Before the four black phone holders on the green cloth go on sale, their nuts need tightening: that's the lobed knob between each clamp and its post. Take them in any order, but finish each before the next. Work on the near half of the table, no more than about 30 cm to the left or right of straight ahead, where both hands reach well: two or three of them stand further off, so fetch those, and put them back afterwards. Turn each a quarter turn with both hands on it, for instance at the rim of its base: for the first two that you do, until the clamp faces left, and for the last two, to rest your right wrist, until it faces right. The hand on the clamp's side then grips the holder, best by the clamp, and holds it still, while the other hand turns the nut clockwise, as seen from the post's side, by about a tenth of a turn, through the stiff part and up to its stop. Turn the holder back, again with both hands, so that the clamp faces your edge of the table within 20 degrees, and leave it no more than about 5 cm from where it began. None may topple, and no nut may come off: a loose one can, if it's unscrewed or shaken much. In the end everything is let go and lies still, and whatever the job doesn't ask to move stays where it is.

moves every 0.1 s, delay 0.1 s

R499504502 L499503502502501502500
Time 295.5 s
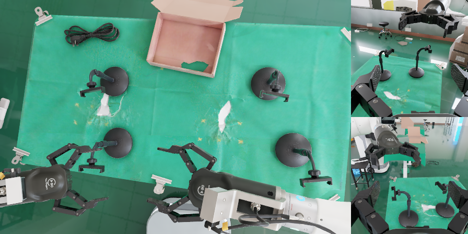C579 R461635233402510519519499598100e566631163 L441641231598512516517495402101e337633163

R499507504500500499500 L497506504505502505500
R497516507499500496500 L493512510510505511500
R496522510499500495500 L490516515515507515500
R495532516498500493500 L486517522519509519500e504468540
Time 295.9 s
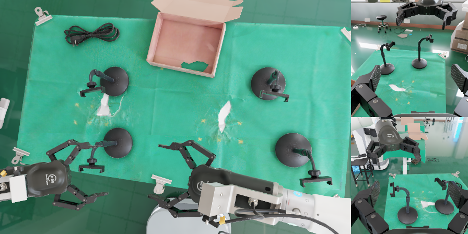C579 R461641235403514519519499598100e565631166 L438647234596524513511510401101e339628170

R494539518497500492500e495495517 L483520525520511522500e505460541
R492542520498500491500e494495518 L480518528520511524500
R493543523498501490500 L482516529520511524500
R492543523498501490500 L483517528520513524500
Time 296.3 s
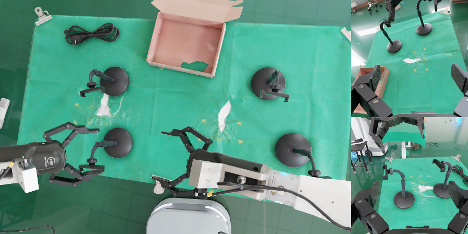C579 R459657242405526519520500598100e562630172 L431656243587549509491534406101e341616183

R491544521498501491500 L482518528519514524500
R491544521498500490500 L482516529518515523500
R491545522497500490500 L482516529517516523500
R490543523498500490500 L481516529515517524500
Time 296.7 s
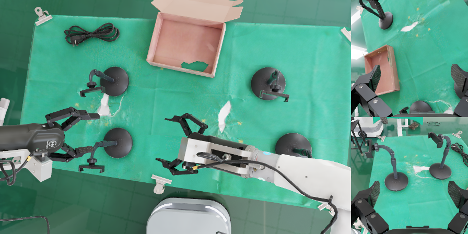C579 R457676251411541519521501598100e556630180 L422665254567573509458548423101e348601195

R489544521498500489500 L480515531515517524500
R489543520498501489500 L480515531513518524500
R490543521498501490500 L478517532512518524500e533471518
R491539518498501491500 L479516531511518524500e533475516
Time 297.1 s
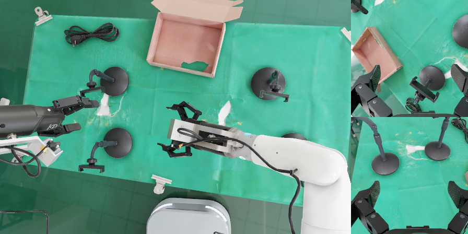C579 R454698261419556518523501597100e546629190 L410675267537592512422538451101e362590205

R490534516498501491500 L480513532511518522500
R491526513499500493500 L484511527509516519500
R493521510500500495500 L487510522506513516500
R494513506500500497500 L492506515504509510500
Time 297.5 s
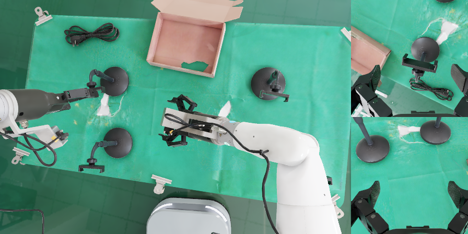C579 R452709266426565518525501597100e537629197 L403679278514597518405518475101e372584209

R496509504500500497500 L497503509503505506500e509494502
R498504503 L498501504501503503500e503494500
L500499502
L501498502
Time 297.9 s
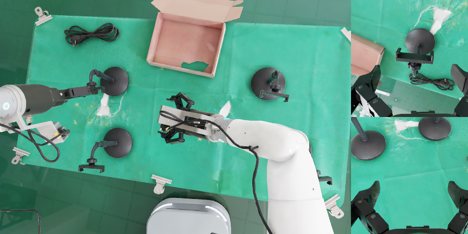C579 R451712267428567518525501597100e535629198 L401680281510598520403514480101e376583210

hold
hold
hold
hold
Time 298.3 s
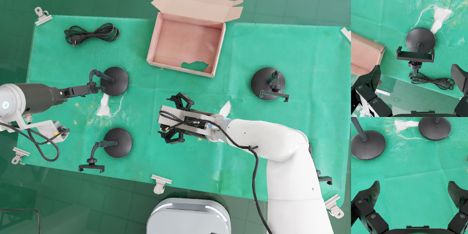C579 R451712267428567518525500597100e535629198 L402680281510598520403514480101e376583211

hold
L500505501
L500510502
L501522504
L501531506
L501533505500500501494
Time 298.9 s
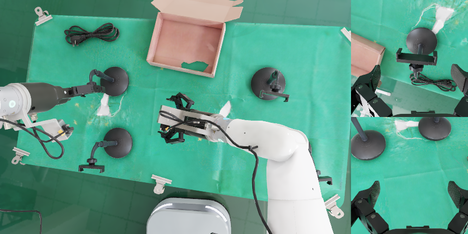C579 R451712267428567518525500597100e535629198 L402685283510597520403514480101e377586211

L502530504500500501494
L502521503500500500484
L501514501500500500487
L499507501500500500484
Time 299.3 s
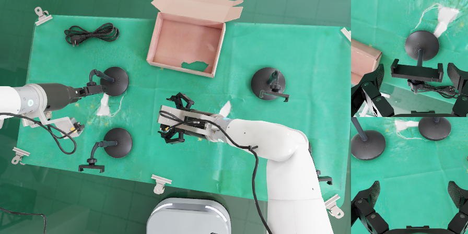C579 R451712267428567518525500597100e535629198 L403695284510597520403514480086e379592212

L499503500500500500490
L499501500500500500486
L500501500500500500490
L499502501500499500481
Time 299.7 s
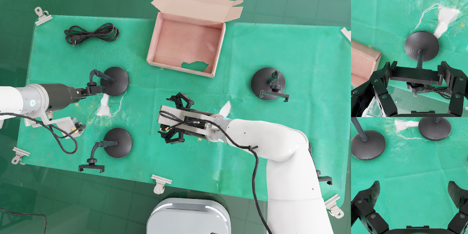C579 R451712267428567518525500597100e535629198 L403696284510597520403514481075e379592212

L499502501500499500481
L500497500500500500481
L500493500
L501483499
